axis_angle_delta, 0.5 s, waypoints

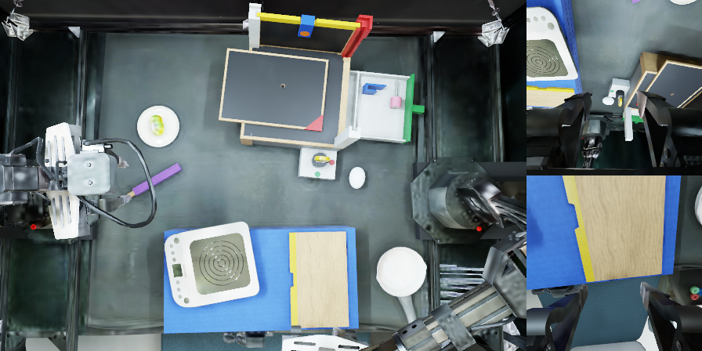R -260 -120 143, -4 -2 -100, -9 -100 2, 64. L 28 215 295, 6 -49 -87, 99 12 0, 45. Camera -4 5 848, 8 -2 -100, 0 -100 2

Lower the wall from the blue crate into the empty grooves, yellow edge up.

right position: -2.7 -0.8 -1.4; rotation: 0.20 -0.52 0.83 5.4; gripper: 6.4
left rotation: -0.31 0.04 -0.95 0.1; gripper: 4.6
